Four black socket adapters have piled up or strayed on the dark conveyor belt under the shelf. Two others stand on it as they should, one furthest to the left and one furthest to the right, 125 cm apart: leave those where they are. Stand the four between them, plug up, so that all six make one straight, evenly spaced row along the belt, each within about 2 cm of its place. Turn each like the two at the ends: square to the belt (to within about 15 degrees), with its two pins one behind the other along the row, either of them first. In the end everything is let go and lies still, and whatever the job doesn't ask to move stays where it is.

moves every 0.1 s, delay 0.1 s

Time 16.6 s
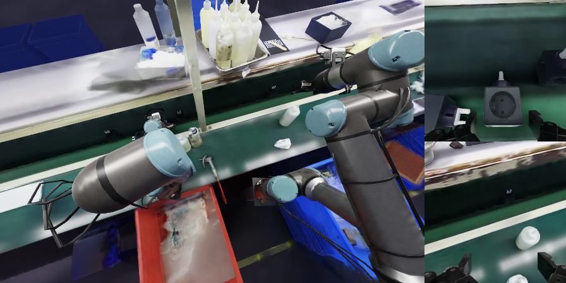C566 R589615361500587549600500500087 L409704366484587547595500531072

L497519511
L497519512
L496520512
L497517511
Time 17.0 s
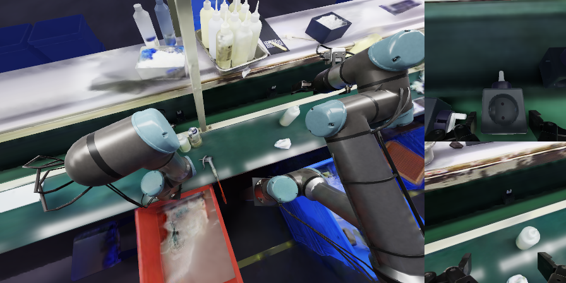C566 R589615361500587549600500500087 L408709369484587547595500531072

L497514509
L498510507
L498506505501500500460
L499504503501500500460
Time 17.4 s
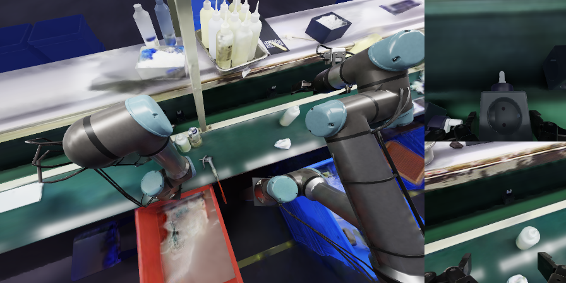C566 R589615361500587549600500500087 L408712371484587547595500531072

L499502502500500500460
hold
L500501501500500500460
L500498500500500500460
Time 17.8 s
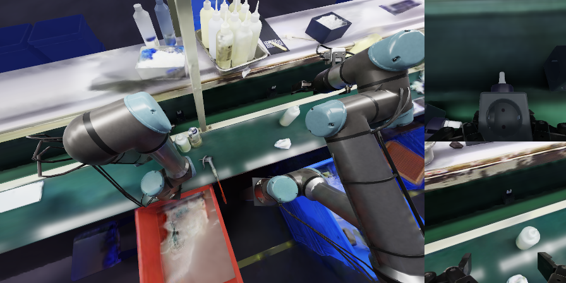C566 R589615361500587549600500500087 L407713371484587547595500531059

L500492500500501500460
L500486500
L500480500500502499490
L500479500
